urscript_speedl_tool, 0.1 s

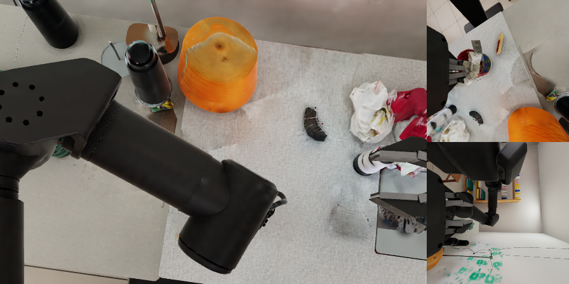R 174 470 59, -100 0 6, 6 0 100, 35. L 60 867 61, 13 99 5, 51 -11 86, 4. Camera 970, 0 98 20, 100 0 0

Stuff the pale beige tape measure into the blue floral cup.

speedl(in_tool([0.000, 0.000, 0.000, 0.00, 0.00, 0.00]), a=5) # right
rq_move(170) # right
speedl(in_tool([0.001, -0.021, 0.003, 0.00, 0.00, 0.00]), a=5) # left
rq_move(255) # left
